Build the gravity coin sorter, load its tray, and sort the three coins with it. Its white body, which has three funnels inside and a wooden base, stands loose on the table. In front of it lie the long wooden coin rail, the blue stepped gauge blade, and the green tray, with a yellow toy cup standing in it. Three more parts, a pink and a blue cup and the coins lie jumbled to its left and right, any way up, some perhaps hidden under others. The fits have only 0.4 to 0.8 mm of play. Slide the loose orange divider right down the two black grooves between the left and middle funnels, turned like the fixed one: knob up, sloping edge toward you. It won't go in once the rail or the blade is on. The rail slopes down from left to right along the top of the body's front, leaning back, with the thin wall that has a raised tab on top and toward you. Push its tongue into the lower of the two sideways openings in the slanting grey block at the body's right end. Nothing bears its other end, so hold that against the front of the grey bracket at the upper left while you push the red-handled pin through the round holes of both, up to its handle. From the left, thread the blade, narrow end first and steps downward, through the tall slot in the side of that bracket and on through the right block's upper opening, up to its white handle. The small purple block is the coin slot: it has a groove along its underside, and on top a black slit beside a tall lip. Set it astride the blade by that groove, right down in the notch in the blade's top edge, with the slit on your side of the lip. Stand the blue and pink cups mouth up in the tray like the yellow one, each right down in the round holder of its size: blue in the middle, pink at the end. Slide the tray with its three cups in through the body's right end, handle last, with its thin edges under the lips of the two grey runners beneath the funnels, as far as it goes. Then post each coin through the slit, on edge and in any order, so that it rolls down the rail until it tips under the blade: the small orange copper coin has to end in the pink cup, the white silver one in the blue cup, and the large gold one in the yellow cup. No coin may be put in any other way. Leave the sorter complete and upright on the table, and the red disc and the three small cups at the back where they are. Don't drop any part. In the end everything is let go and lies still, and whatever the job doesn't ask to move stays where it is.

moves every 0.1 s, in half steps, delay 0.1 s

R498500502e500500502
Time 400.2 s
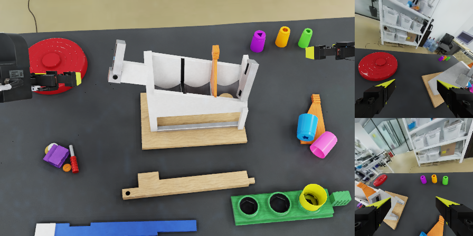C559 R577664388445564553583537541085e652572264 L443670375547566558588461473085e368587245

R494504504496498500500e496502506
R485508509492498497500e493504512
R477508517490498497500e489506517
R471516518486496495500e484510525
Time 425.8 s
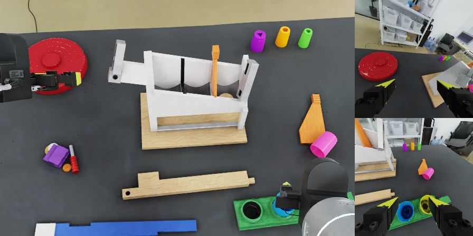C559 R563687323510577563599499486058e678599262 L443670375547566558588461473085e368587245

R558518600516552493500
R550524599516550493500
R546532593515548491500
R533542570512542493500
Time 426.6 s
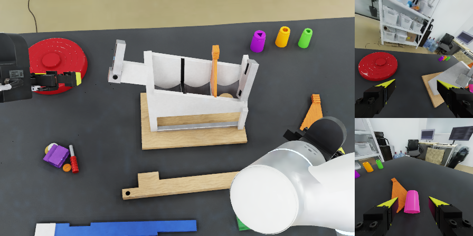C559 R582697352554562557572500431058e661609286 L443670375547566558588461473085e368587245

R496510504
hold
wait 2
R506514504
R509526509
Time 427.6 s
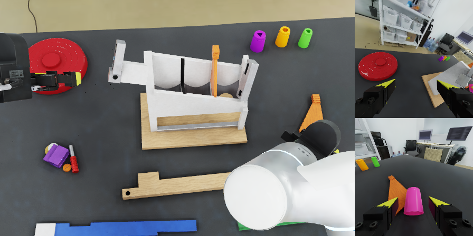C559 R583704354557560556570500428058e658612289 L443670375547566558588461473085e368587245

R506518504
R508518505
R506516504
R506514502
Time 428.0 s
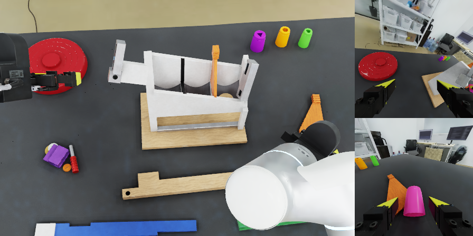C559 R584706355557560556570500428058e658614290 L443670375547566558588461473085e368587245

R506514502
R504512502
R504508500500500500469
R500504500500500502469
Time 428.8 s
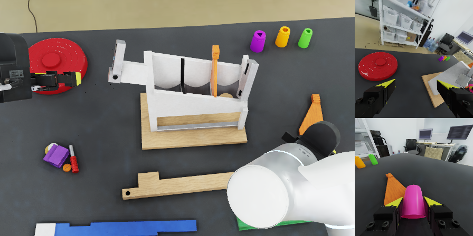C559 R585708356557561556570500428038e659614290 L443670375547566558588461473085e368587245

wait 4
R500478498498498500490
R498454498
R483432491488490503490
R469422486476480504490
R455420479465474508490
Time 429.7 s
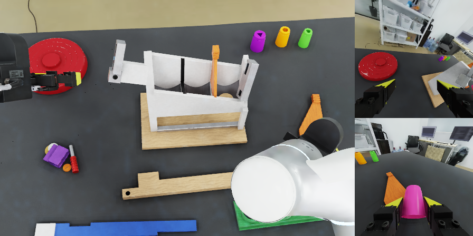C559 R584703353554566552574492433038e661611287 L443670375547566558588461473085e368587245

R448426473459470507490
R444432472457468509490
R444440472457468511490
R445452476455468509490
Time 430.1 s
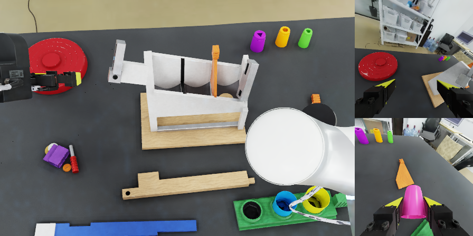C559 R575694344541584536587474459038e664605282 L443670375547566558588461473085e368587245

R445460476455468509490
R443468476455468509490
R444472474453468509490
R442474474451468507490
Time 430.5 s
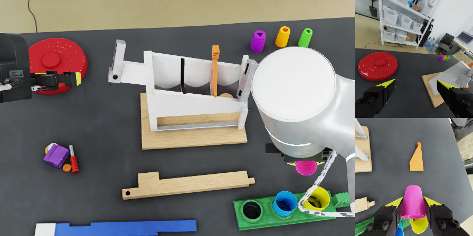C559 R567690337532593515594469489038e662605283 L443670375547566558588461473085e368587245

R439474476451468507490
R436476474453468509490
R438480474451468509490
R434494468451468507490
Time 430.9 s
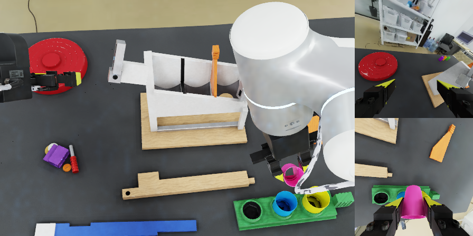C559 R557687328529594483593477529038e651609292 L443670375547566558588461473085e368587245

R428506465451470507490
R430516463454470505490
R434522468460474503490
R451528477472482502490
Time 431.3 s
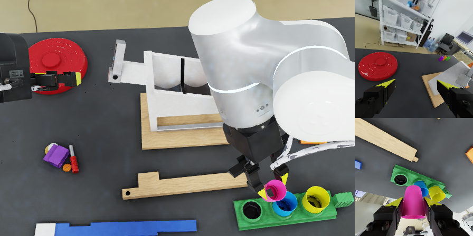C559 R547689320533585459584495555038e637615301 L443670375547566558588461473085e368587245

R465532486484490503490
R482530495492496501490
R492530499
R498520502
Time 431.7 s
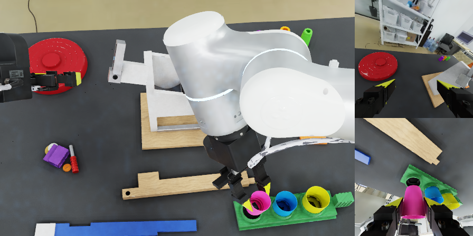C559 R541695317535580452579502561038e629621305 L443670375547566558588461473085e368587245

R502508502
hold
R498498502
R498496502
R498496504
R498498504
hold
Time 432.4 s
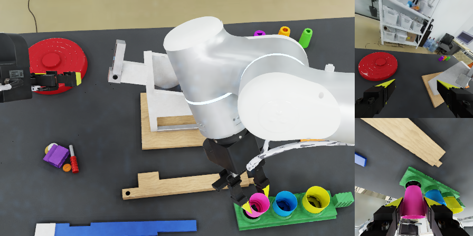C559 R541697317535580451580502561038e629622305 L443670375547566558588461473085e368587245

hold
hold
R498506500
R496514498
R498516498
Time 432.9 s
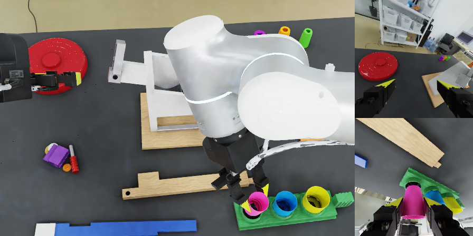C559 R541698318534581452580502560038e629622305 L443670375547566558588461473085e368587245

R502516498
R502512500
R500510502
R498508502
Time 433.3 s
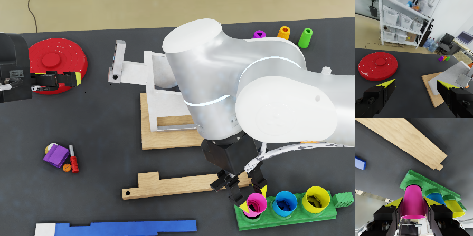C559 R540699318535581452580502561038e629623305 L443670375547566558588461473085e368587245

R500506500
R500506500
R502508500
R504510496
R507510492
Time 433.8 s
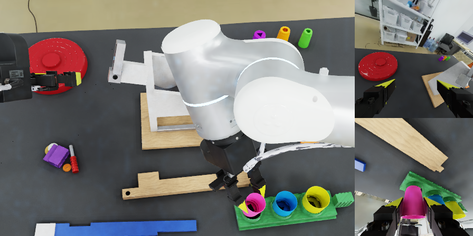C559 R540700318534581452580502561038e628624306 L443670375547566558588461473085e368587245

R506510494494500494490
R502510498491502491490
R498510500492502493490
R498506500
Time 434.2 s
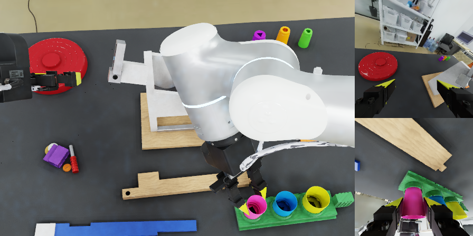C559 R541701317536578449580502560038e627624306 L443670375547566558588461473085e368587245

hold
hold
hold
R500504500496500496490
R498508502491500491490
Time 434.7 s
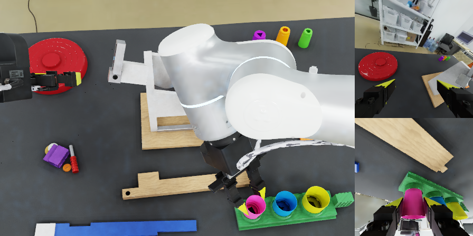C559 R540702317537577448580502560038e625625306 L443670375547566558588461473085e368587245

R496510502492500493490
R496512504
R498512502
R500508502
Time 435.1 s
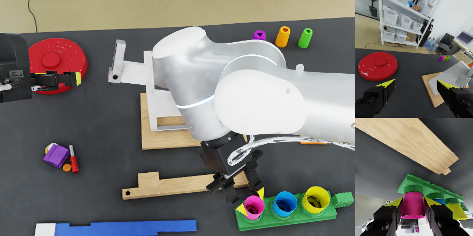C559 R540704317540573445580501560038e621626307 L443670375547566558588461473085e368587245

R500506500
hold
hold
hold
R500502502500500500516
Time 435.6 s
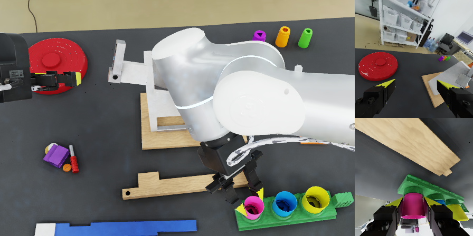C559 R540704317540573445580501560038e621626308 L443670375547566558588461473085e368587245

R500502500500500500516
R500502500500500500511
hold
hold
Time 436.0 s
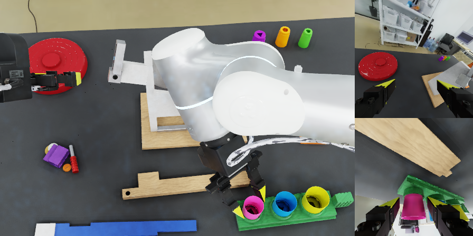C559 R540704318540573445580501560053e621626308 L443670375547566558588461473085e368587245

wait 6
R493480512
R485460521
R489434517502504502500
R497418508504506502500
R527398490510512503487
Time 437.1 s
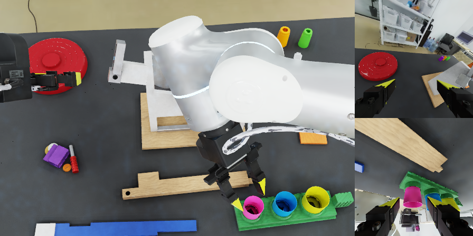C559 R539697319540573444581501559053e620623307 L443670375547566558588461473085e368587245

R546386473514518505487
R565386480516518507492
R574398495516520507500
R580426527518526507500
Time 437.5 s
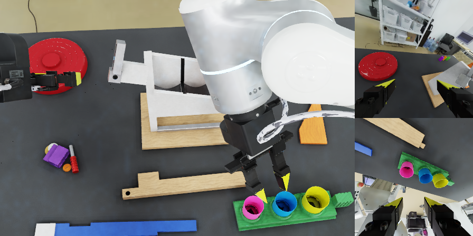C559 R546680316533577446586498551040e632614302 L443670375547566558588461473085e368587245

R585446554520530507500
R591472586520532507500
R591490604520534507500
R585506612518532507500e554492465
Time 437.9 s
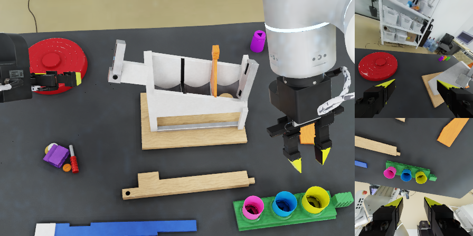C559 R563669328518586453595497531040e650608292 L443670375547566558588461473085e368587245

R581516615516530505500e540496475
R573532617514528503500
R563542616512524503500
R551558614508518503500
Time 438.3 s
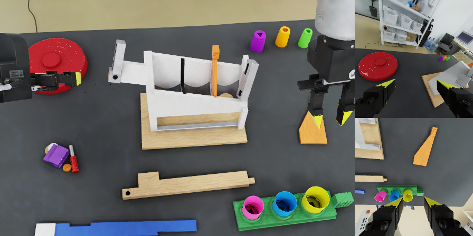C559 R575672349507592460599498514040e657608288 L443670375547566558588461473085e368587245

R539570615504514502500
R531578614504514502500
R527580614504512502500
R524570600502510502500
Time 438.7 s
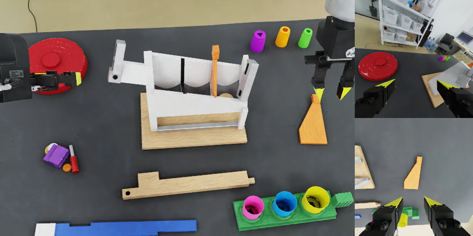C559 R585685375501594466600500504040e652616294 L443670375547566558588461473085e368587245

R518562589502510502500
R510544569502508502500
R505530550502506500500
R500514528
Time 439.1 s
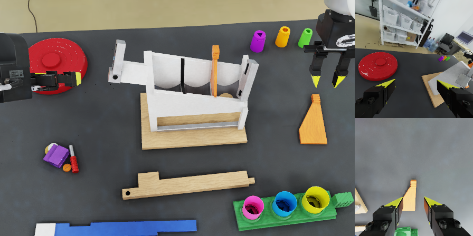C559 R589696390499595467600501498040e644623300 L443670375547566558588461473085e368587245

R495502510
R496496504
R496496502
R496496502
R498496502
R498496502
hold
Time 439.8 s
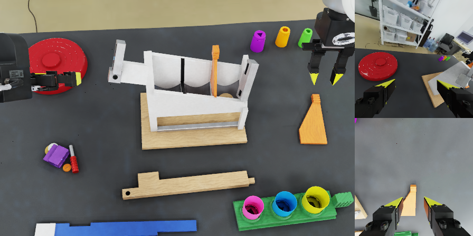C559 R589697393498595468600501497040e642624301 L443670375547566558588461473085e368587245

hold
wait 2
R500520496
R501540492
R503552486
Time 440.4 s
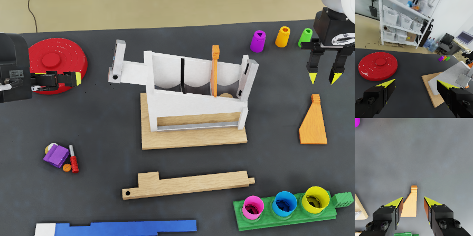C559 R588698393498595469600501498040e642625301 L443670375547566558588461473085e368587245

R505548488
R505540490
R503524492
R505522492
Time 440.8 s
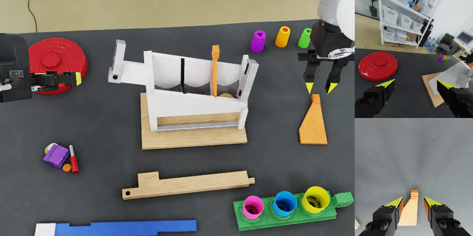C559 R588706391498595468600501498040e644627301 L443670375547566558588461473085e368587245

R502520496
R504520494
R504520494
R502518494
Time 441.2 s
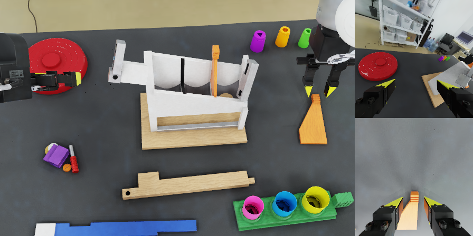C559 R588708391498595469600501498040e645629301 L443670375547566558588461473085e368587245

R502518496
R502518496
R504516496
R504510496500502500468
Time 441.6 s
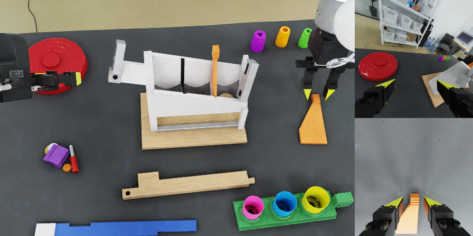C559 R588711391498595468600501498040e645630301 L443670375547566558588461473085e368587245

R502506496500502500468
R504504496498500500481
R504502498498500500491
R502502500500502500491
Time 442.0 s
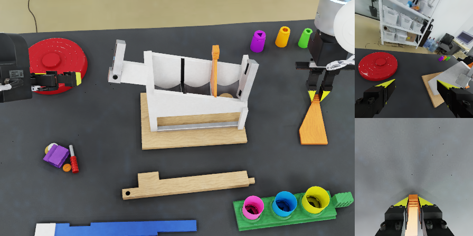C559 R589712390498595468600501497017e646630301 L443670375547566558588461473085e368587245

R500502498500500500492
hold
hold
hold
